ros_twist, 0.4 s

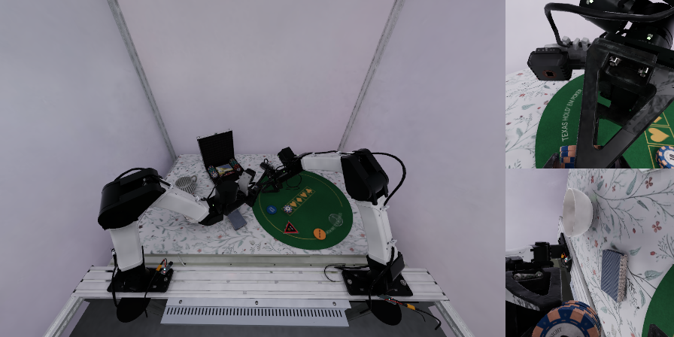R 333 -23 121, -30 87 -39, 28 -31 -91, 75. L 319 -3 144, 75 -64 -17, -65 -76 0, 38. Camera -162 2 651, 77 2 -64, 1 -100 -1

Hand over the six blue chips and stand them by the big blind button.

right_twist: {linear: {x: -0.001, y: -0.002, z: -0.002}, angular: {x: 0.00, y: 0.01, z: 0.00}}
right_gripper: {position: 0.076}
left_twist: {linear: {x: 0.000, y: 0.000, z: -0.002}, angular: {x: 0.01, y: 0.00, z: 0.00}}
left_gripper: {position: 0.027}
